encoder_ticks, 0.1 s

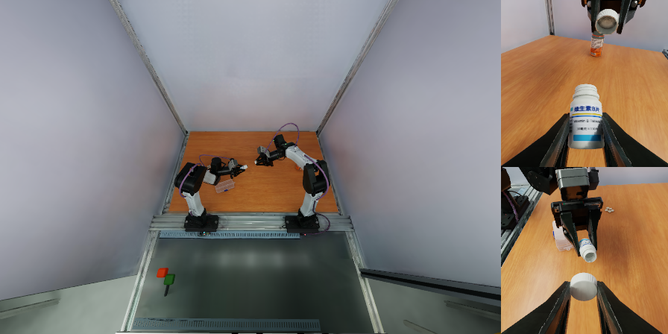R joints 20 107 81 -42 -56 -61, 336 -38 174, -9 86 -51, 100 7 -7, 23. L joints -16 108 33 55 56 12, 327 62 109, 27 -94 -19, -96 -29 7, 27. Camera -162 6 967, 50 0 -86, 0 -100 0
2274,3267,2970,1565,1408,1357,23,1865,3273,2429,2671,2686,2186,27

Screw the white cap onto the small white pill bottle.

2285,3285,2972,1573,1406,1361,0,1843,3297,2436,2783,2712,2147,0
